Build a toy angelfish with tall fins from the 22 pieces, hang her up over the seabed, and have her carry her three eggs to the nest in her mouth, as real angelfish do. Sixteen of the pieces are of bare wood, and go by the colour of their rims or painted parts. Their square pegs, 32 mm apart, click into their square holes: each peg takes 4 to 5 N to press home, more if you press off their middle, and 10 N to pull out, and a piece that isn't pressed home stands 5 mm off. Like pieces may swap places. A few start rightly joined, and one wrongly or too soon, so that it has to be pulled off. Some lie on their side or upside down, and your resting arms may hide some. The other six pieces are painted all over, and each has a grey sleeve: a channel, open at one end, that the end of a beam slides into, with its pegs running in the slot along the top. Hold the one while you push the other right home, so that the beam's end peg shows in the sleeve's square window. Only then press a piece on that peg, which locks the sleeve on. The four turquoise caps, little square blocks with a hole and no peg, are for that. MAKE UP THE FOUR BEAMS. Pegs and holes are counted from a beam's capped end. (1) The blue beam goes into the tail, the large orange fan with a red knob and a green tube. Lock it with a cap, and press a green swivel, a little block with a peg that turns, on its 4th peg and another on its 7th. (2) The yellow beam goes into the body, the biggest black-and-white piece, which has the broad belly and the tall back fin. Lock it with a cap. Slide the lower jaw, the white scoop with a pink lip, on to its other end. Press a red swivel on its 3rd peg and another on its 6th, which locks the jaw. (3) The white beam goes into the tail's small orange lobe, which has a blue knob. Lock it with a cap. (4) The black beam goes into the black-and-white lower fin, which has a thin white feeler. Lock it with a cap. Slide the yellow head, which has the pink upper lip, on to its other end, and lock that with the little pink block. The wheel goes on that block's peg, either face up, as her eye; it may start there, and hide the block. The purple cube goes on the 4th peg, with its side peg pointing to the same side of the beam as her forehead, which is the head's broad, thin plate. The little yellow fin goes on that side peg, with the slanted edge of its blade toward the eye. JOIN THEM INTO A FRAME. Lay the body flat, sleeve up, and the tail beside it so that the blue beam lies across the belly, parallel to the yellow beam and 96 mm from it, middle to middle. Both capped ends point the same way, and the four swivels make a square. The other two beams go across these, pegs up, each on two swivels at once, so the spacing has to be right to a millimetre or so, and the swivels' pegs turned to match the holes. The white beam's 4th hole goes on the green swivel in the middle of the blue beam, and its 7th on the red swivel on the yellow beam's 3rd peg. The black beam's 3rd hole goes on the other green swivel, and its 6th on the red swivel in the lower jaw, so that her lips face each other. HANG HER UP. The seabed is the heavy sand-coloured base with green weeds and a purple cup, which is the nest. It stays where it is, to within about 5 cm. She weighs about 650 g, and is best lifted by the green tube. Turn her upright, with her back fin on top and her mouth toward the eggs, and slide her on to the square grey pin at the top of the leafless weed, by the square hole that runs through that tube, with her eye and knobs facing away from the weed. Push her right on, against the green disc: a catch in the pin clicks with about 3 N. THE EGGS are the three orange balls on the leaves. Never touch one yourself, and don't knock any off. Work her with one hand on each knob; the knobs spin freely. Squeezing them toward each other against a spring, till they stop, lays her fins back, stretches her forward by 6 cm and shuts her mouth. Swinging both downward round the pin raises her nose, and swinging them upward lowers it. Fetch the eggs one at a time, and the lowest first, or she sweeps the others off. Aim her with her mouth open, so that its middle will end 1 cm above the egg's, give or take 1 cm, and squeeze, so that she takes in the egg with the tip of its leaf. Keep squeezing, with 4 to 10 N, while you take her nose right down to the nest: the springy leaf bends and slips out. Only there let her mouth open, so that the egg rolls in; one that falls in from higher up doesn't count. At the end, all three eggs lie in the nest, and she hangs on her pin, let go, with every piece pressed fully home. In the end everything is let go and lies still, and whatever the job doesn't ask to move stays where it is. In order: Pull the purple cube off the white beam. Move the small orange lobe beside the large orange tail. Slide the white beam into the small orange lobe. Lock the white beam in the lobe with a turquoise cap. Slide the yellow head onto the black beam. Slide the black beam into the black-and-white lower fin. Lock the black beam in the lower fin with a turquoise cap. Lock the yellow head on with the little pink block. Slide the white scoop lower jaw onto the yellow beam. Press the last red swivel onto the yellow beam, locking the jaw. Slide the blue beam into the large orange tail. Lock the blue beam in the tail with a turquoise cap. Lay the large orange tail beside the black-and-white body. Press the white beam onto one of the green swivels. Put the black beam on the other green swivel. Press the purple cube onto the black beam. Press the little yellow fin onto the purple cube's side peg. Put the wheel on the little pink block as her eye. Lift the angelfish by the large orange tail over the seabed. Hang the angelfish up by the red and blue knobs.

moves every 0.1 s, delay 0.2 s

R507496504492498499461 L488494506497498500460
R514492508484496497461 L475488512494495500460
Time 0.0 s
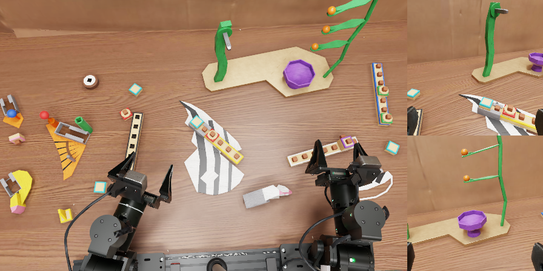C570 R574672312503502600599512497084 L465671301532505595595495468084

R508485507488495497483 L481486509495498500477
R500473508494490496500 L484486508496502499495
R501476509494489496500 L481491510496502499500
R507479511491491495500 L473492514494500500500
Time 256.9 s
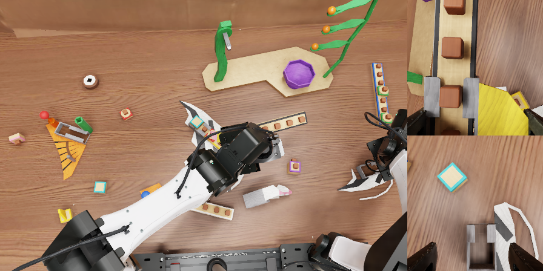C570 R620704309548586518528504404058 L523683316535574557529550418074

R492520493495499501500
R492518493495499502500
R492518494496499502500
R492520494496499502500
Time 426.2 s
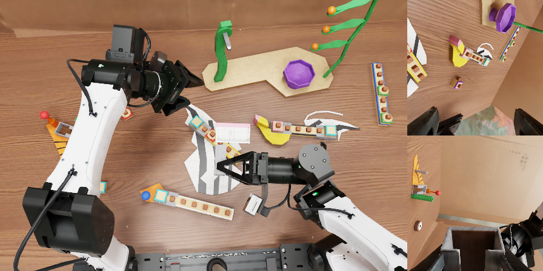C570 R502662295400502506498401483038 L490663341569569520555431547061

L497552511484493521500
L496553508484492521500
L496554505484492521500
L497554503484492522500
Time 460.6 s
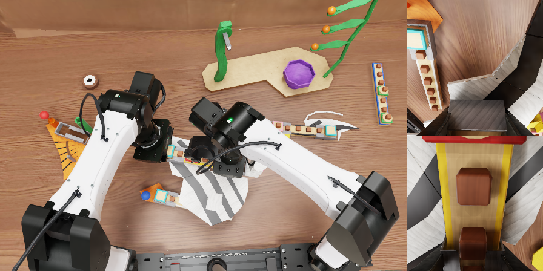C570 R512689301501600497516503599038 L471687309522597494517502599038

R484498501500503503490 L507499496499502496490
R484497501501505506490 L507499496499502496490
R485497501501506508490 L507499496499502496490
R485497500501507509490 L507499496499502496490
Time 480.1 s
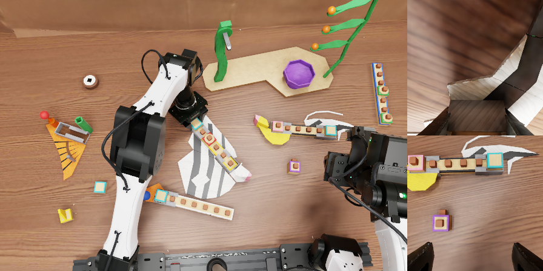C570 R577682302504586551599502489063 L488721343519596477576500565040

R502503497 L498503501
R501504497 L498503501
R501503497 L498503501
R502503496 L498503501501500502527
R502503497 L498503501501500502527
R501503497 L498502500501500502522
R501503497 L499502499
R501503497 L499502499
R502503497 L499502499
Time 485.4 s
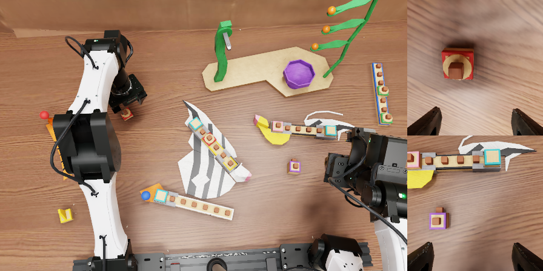C570 R578682301505586550599501489063 L439710352500600494582503557057

L485481503507499501500
L491482504507499501500
L492484503506498500500
L492480503506498500500
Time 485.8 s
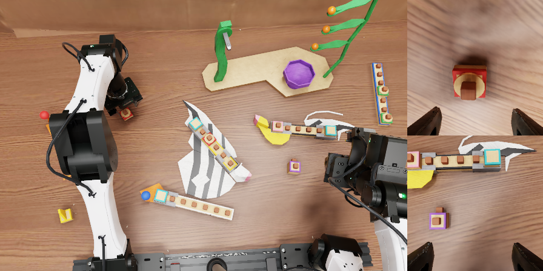C570 R578682301505586550599501489063 L436714352499600495583504556057

L492481503506498500500
L492482503506497500500
L492483504506497500500
L492483504506497500500
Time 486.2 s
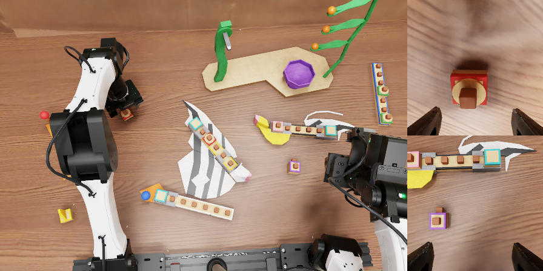C570 R578682301505586550599501489063 L436716352499600496583504556057

L492482504505497500500
L492480503505497500500
L492478504505497500500
L492478504505497500500
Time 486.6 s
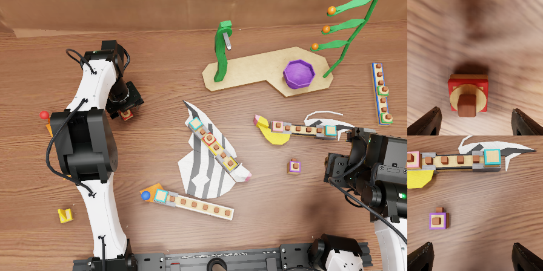C570 R578682301505586550599501489063 L436717352499600496583503556057

L492478504505497500500
L492478504505497500500
L492478504505497500500
L493479504505497500500
L496482504505498500500
L499490502
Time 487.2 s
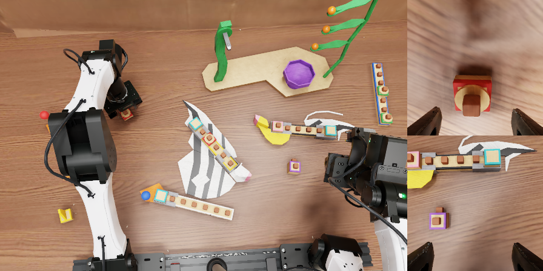C570 R578682301505586550599501488063 L434714353498600499582502557057

L501497499
hold
hold
L501498500
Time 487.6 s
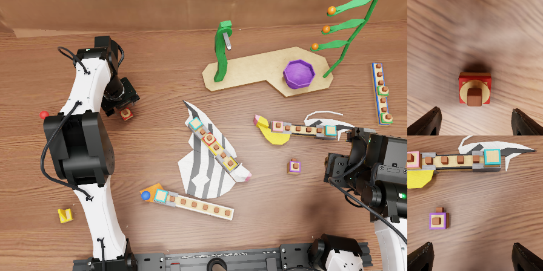C570 R578682301505586550599501488063 L434713353498600500582501557057

L501498501
L500497501
L501497501
L501497501
L501498501
L501498501
L501498501
L499505501
L499511502
L498515500
L497515499
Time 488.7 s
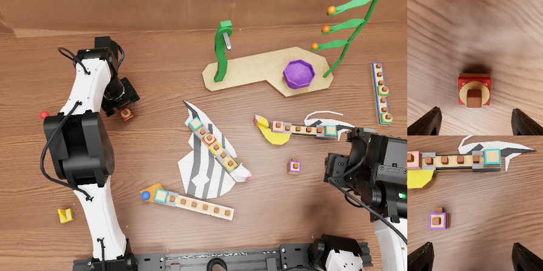C570 R578682301505586550599501488063 L434713353498600502582501557057

L498513498
L499513498
L499515497
L500517497
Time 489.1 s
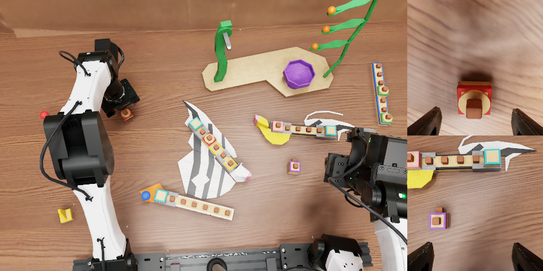C570 R578682301505586550599501488063 L433715354498600503582500558057

L500517496497500500500
L499517497497500499500
L499518496497500499500
L500517496496500500500
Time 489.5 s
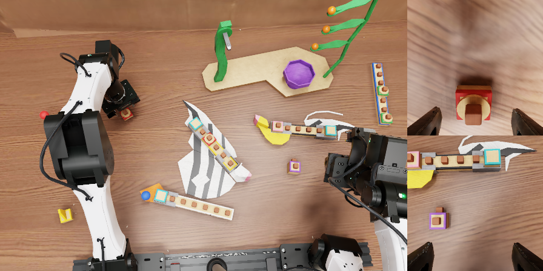C570 R578682301505586550599501488063 L433716354498600504582499558057

L500517495496500499500
L500516496496500499500
L500516495496500499500
L500516496496500499500
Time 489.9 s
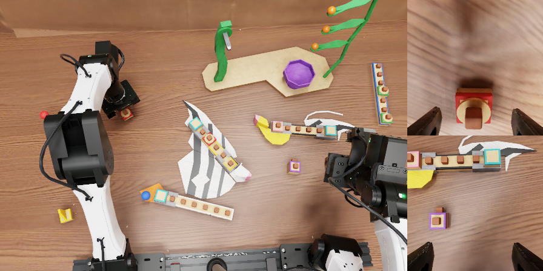C570 R578682301505586550599501488063 L433717354498600504581499558057

L500516495496500499500
L500515496496500499500
L500515496496500499500
L500515496496500499500
L500515496496500499500
L500515496496500499500
L501515496496500500500
L501512497497500500500
L501506499
L501502500
L501502500
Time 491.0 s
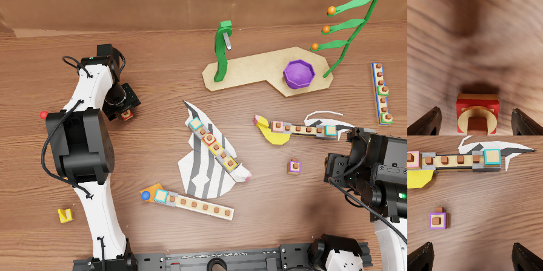C570 R578682301505587550599501488063 L433720353498600501581501558057

L501502500
L501502500
L501502500
L501502500
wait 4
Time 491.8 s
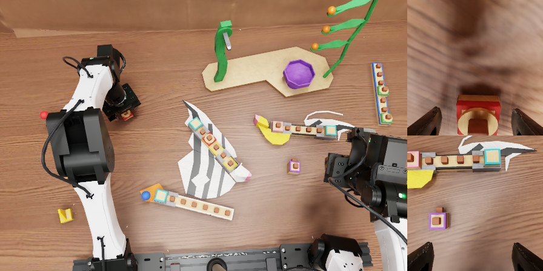C570 R578682301505587550599501488063 L433721353498600501581501558057

L500500500500500500460
L500500500500500500460
L500500500500500500465
L500500500500500500471
L500500500500500500471
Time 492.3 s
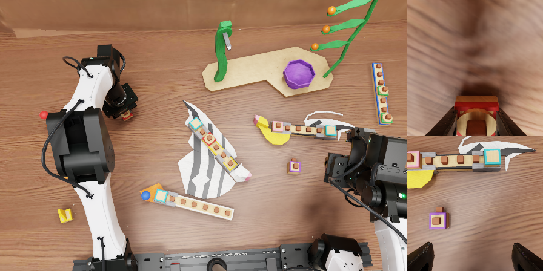C570 R578682301505587550599501488063 L433721353498600501581501558030

L500500500500500500471
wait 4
L500486503501500500490
L500473505502500500490
L500461509504500500490
L500454512506500500490
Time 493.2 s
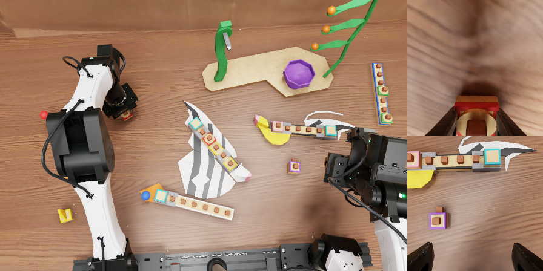C570 R578682301505587550599501488063 L433718353498600500581501558030

L507440507507499500490
L513427502507499500490
L522431495507498500490
L532439494509498500490
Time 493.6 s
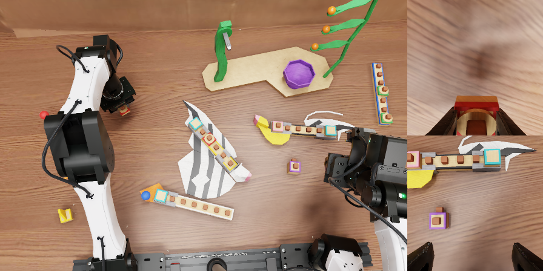C570 R578682301505587550599501488063 L434707352498600497581503559030

L538451487507498500490
L539468480504498500490
L538480474502497500490
L538487474501496500490
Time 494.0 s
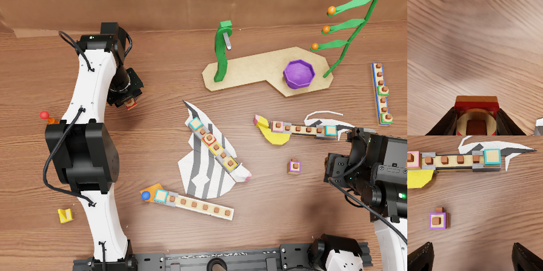C570 R578682301505587550599501488063 L446697348498600501581501558030

L527486482503496500490
L527485483504496500490
L529485481504496500490
L535486478504496499490
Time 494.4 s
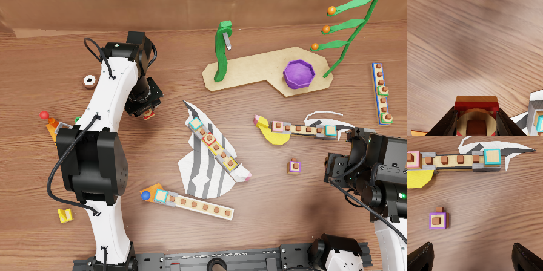C570 R578682301505587550599501488063 L457698342497600498581503559030

L529486483504497499490
L528486482504497499490
L530487481504496499490
L536488477503496499490
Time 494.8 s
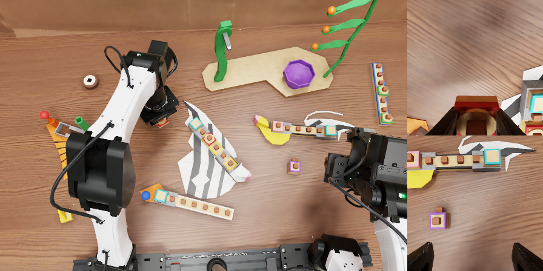C570 R578682301505587550599501488063 L468699336497600498580504559030

L529487482503497499490
L528486483504496499490
L530486482504496498490
L535485479504496498490
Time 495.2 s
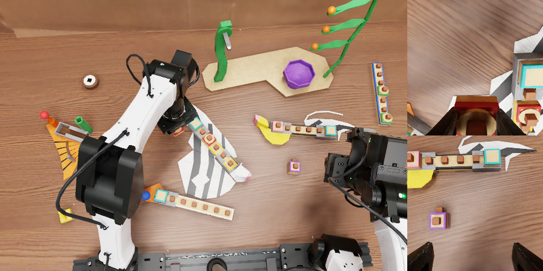C570 R578682301505587550599501488063 L477699331496600497580505559030

L528484484504496498490
L528485484504496498490
L530485482504495498490
L536485479504496498490
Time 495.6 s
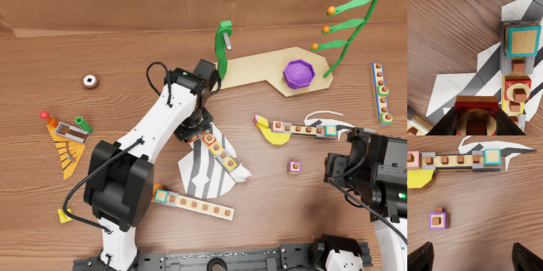C570 R578682301505587550599501488063 L488699326496600497580505560030

L528485483504496498490
L527486484504496498490
L530486484504496498490
L535487482504496498490
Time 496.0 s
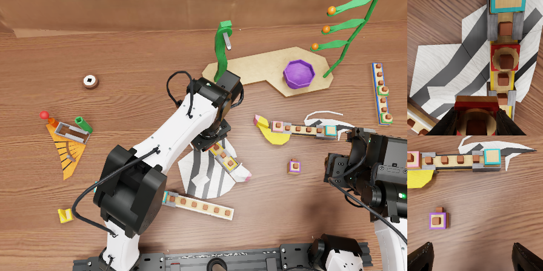C570 R578682301505587550599501488063 L499699319495600497579505561030

L528487488504496497490
L522496493503496497490
L517504494502496498490
L516508494502496499490
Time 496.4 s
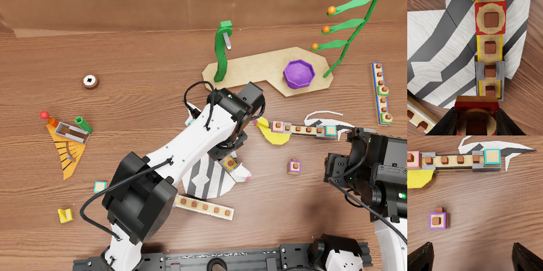C570 R578682301505587550599501488063 L508698314496600499579503561030

L511508492
L504511493
L499513496
L498514496
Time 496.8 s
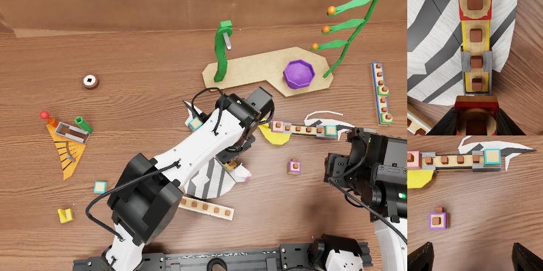C570 R578682301505587550599501488063 L513700314498600502577500563030

L498510495
L498509495
L499508495
L499510495
